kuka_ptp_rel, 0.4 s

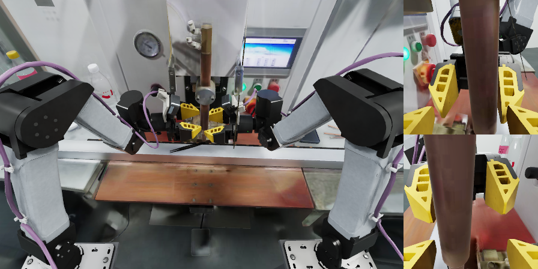R joints 20 113 45 56 -65 -14, 337 -30 134, 8 99 -8, 100 -7 6, 57. L joints -23 116 46 71 63 3, 334 7 157, 7 -100 1, -100 -7 -7, 57. Camera -84 -2 561, 67 -1 -75, -1 -100 0

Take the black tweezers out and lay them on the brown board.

R: PTP_REL {A1 -2.06, A2 -3.47, A3 -12.69, A4 14.22, A5 12.16, A6 7.31}
R: GRIP(58.3)
L: PTP_REL {A1 1.08, A2 -10.29, A3 -1.03, A4 -24.37, A5 -4.88, A6 12.89}
L: GRIP(57.6)
